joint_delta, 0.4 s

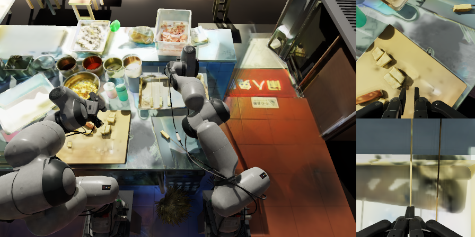R joints 31 68 -33 -56 35 125 -3, 806 -114 72, 18 2 -98, 7 -100 0, 2. L joints 2 -26 12 -160 -11 140 70, 386 355 220, 15 -19 -97, -77 -64 0, 17. Camera -184 -33 1255, 50 -2 -86, 0 -100 3

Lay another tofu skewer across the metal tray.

R461567505625492458531501 L500500500500500500500499
